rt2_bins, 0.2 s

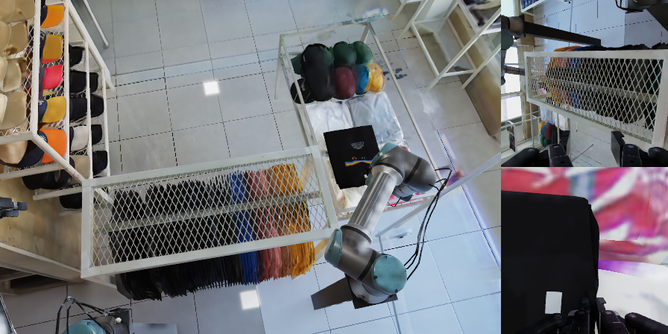R 535 -821 89, -4 0 -100, -100 -5 4, 10. L 360 550 1045, 13 -64 -76, 1 76 -64, 49. Camera -63 -19 2039, 39 -8 -92, -20 -98 0

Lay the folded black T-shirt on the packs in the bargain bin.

0 127 128 127 128 126 128 255 128 128 128 128 128 128 110
